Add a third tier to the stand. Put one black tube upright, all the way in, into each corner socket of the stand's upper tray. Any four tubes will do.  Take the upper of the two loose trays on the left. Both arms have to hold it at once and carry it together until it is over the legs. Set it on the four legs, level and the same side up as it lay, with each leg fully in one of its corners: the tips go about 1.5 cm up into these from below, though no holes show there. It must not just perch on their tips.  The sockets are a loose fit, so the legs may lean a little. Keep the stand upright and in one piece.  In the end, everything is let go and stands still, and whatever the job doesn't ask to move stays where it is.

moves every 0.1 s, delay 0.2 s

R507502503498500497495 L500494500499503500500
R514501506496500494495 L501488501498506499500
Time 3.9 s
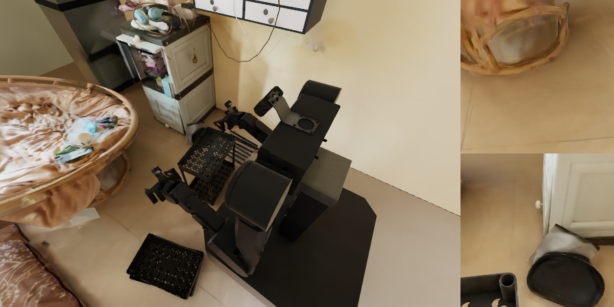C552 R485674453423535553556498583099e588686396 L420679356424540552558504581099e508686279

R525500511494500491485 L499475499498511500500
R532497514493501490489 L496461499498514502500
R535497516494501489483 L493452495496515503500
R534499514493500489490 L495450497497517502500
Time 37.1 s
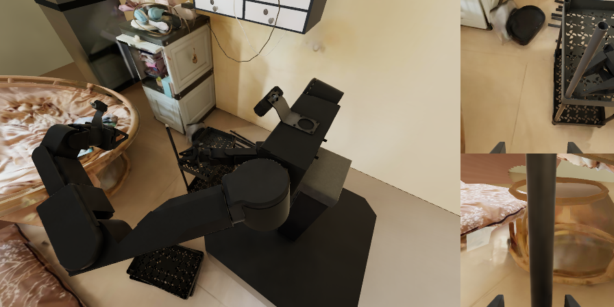C552 R440682391400501498498501600034e565684407 L407622370530566569592499462034e428603275

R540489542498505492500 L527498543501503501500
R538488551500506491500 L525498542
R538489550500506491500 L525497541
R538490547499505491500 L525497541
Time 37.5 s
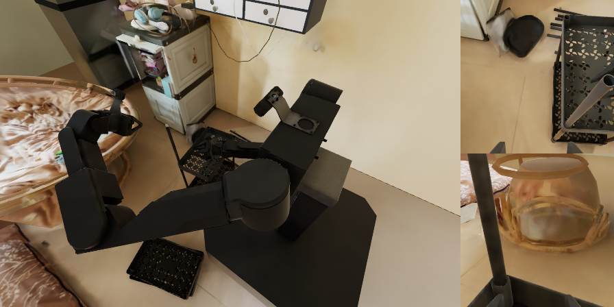C552 R456682404401514503504503600034e580683413 L415623386530566569592499461034e427604285

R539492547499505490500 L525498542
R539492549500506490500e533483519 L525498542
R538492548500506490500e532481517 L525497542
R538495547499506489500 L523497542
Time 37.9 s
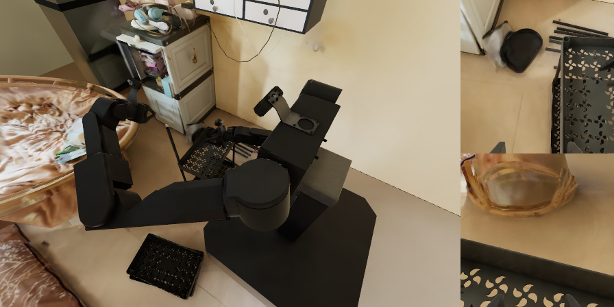C552 R471682423405531511513504599034e593676422 L423623402531566569592499460034e426606296

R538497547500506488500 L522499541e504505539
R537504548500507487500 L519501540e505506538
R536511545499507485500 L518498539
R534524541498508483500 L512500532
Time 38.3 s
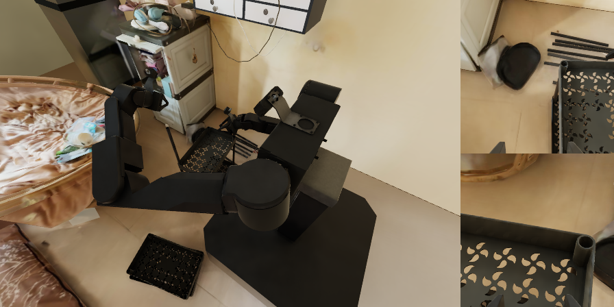C552 R486683442414548518522504597034e605668429 L433622417531566568591500458034e426607310

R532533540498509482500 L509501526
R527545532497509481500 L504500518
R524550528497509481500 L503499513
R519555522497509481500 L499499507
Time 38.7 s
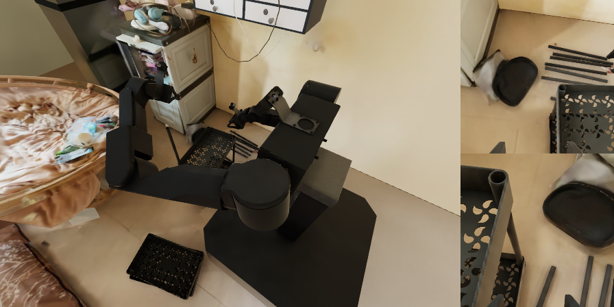C552 R499691457429566525533500594034e610662435 L439622429532565569591499458034e428608321

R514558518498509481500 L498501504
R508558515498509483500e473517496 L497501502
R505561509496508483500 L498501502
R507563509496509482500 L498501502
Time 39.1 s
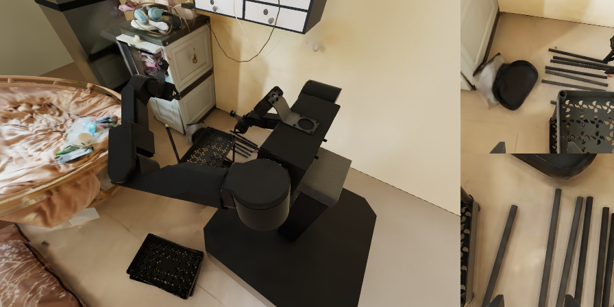C552 R509713466453583530544492590034e607663435 L439622431532565569591499458034e429607323

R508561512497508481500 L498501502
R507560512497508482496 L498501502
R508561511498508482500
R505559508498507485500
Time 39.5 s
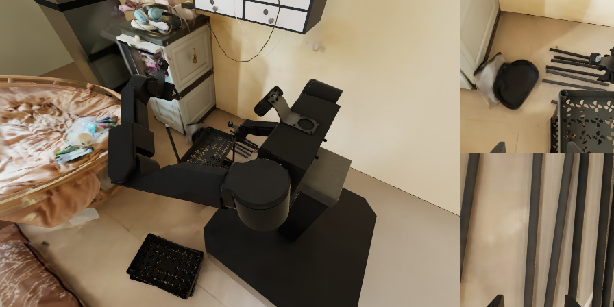C552 R513736469478593529551485585033e595669433 L439622431532565569591499459034e429607323

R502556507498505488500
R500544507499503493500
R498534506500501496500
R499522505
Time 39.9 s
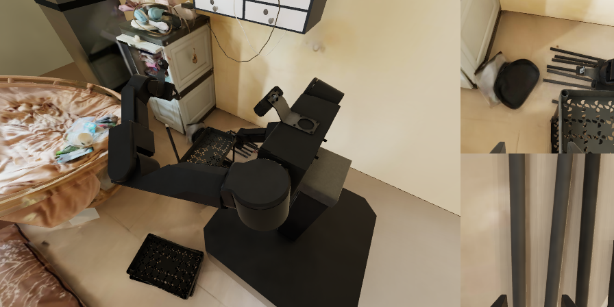C552 R515758471496596528555478581030e580673433 L439622431531566569591499459034e429607324

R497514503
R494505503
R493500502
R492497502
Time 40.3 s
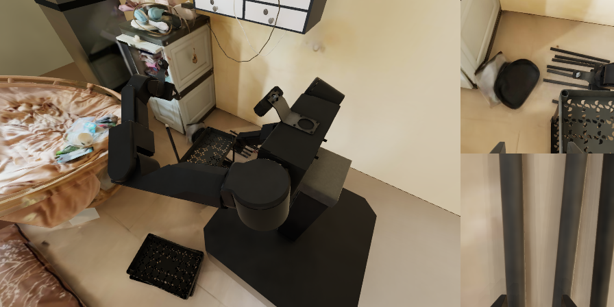C552 R516767472499596528555477580030e572673432 L439622431531566569591499459034e429607324

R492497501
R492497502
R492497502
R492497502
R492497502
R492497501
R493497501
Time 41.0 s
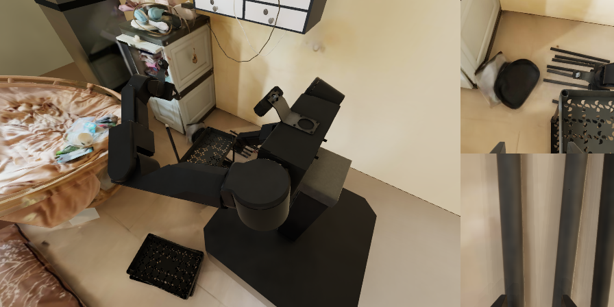C552 R516767473500596528555477580030e571673432 L439622431531566569591500459034e429607324

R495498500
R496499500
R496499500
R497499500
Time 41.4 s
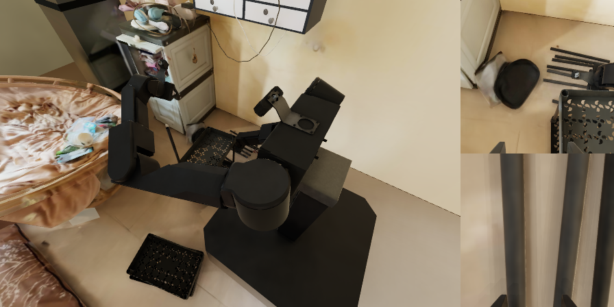C552 R515767473499596528555477580030e571673432 L439622431531566569591500459034e429607324

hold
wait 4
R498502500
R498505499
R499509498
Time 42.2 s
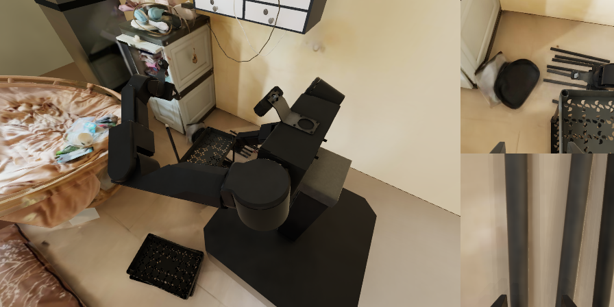C552 R514767473499596528554477581030e570673432 L439622431531566569591500459034e429607324

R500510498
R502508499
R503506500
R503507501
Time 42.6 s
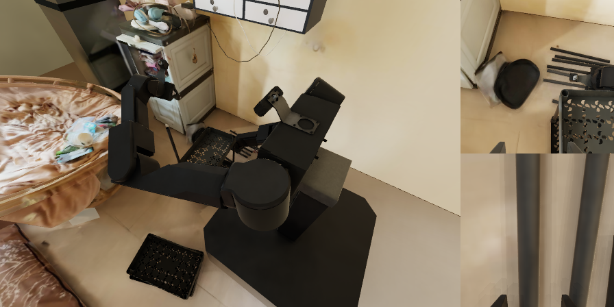C552 R513769472498596528554477581030e567673432 L439622431531566569591500459034e429607324

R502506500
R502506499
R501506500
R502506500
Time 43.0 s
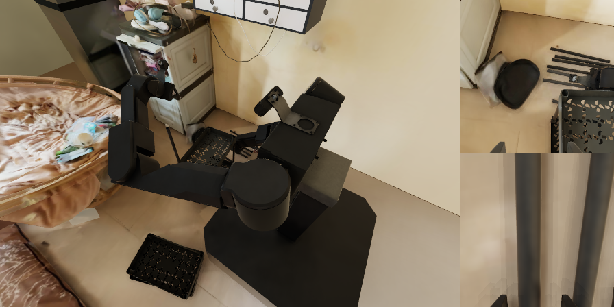C552 R513772472499596528554477581030e565673432 L439622431531566569591500459034e429607324

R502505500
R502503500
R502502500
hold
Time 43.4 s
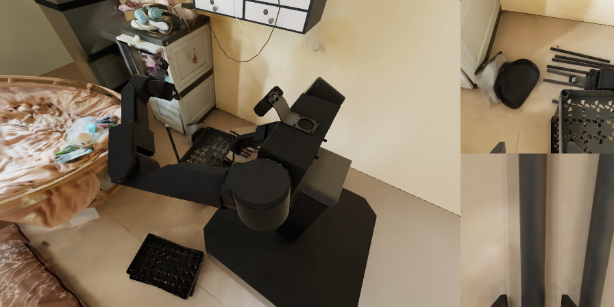C552 R513773472499596528554477581030e563673432 L439622431531566569591500459034e429607324

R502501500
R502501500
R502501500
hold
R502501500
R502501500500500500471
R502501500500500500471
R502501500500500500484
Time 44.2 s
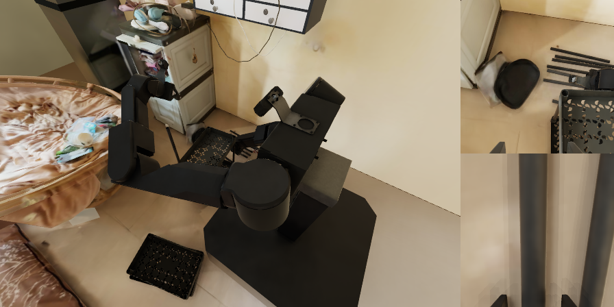C552 R513773472499596528554477581023e562673432 L439622431531566569591500459034e429607324

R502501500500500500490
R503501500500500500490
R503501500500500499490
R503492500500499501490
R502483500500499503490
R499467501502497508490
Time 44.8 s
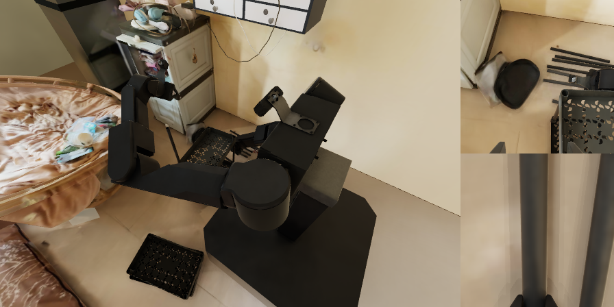C552 R513773472499596528554477581012e564673432 L439622431531566569591500459034e429607324

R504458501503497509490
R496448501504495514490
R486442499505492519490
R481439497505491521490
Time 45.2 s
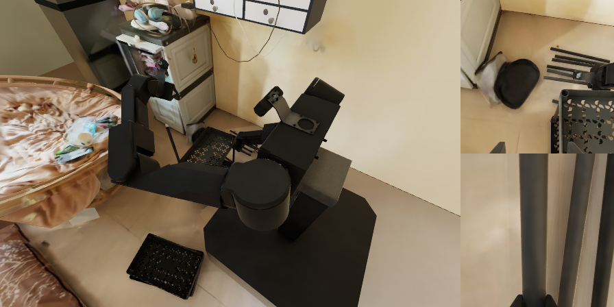C552 R513761472491595530552479583012e577673432 L439622431531566569591500459034e429607324

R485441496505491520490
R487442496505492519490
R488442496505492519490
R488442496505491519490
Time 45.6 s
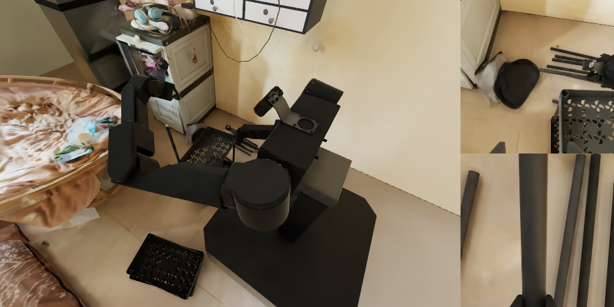C552 R506740472463587534547485587012e592670433 L439622431531566569591500459034e429607324

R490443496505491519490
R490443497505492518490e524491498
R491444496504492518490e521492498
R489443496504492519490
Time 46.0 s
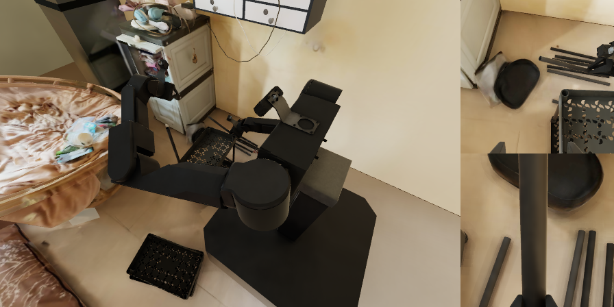C552 R499719471438571534539490592012e601666435 L439622431531566569591500459034e429607324

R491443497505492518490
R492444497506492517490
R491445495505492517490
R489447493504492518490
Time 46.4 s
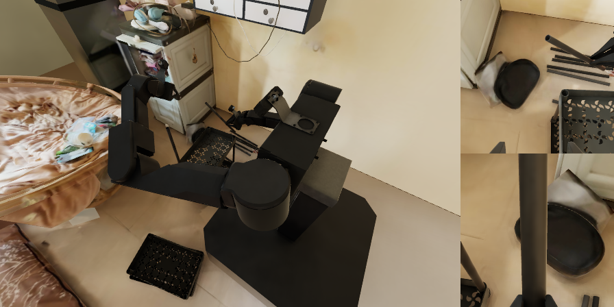C552 R493697469419550529530493595012e606663435 L439622431531566569591500459034e429607324

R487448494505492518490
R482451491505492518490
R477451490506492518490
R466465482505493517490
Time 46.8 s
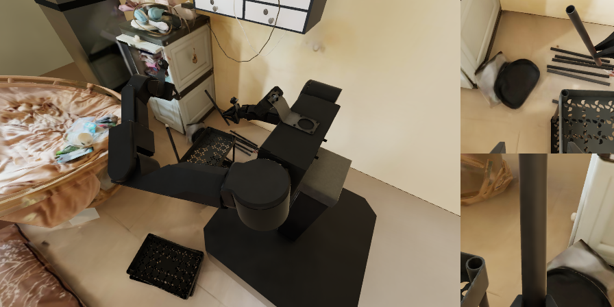C552 R487679466406528521520493598012e607662436 L439622431531566569591500459034e429607324

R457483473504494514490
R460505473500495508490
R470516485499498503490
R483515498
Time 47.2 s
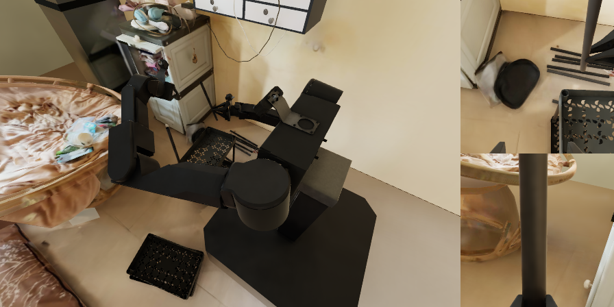C552 R474667458401504513513489599012e598665437 L439622431531566569591500459034e429607324

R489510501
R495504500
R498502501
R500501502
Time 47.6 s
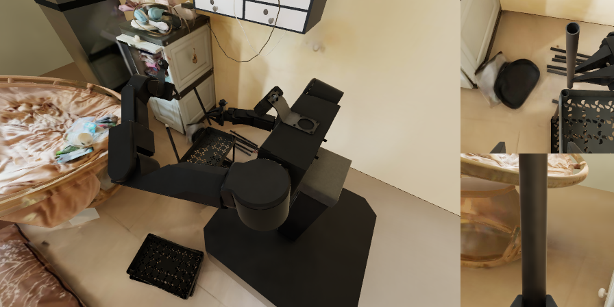C552 R467671456401503512512490599012e591669435 L439622431531566569591500459034e429607324

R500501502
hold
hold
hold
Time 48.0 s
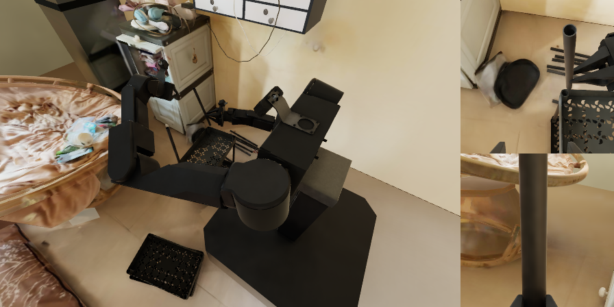C552 R466672456401503513512490599012e590669435 L439622431531566569591500459034e429607324

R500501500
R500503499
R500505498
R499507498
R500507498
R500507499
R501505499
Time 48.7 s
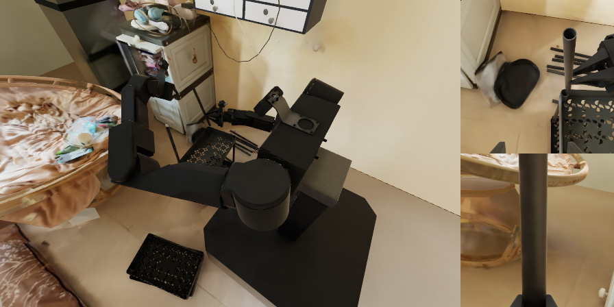C552 R466673456401503513512489599012e590669435 L439622431531566569591500459034e429607324

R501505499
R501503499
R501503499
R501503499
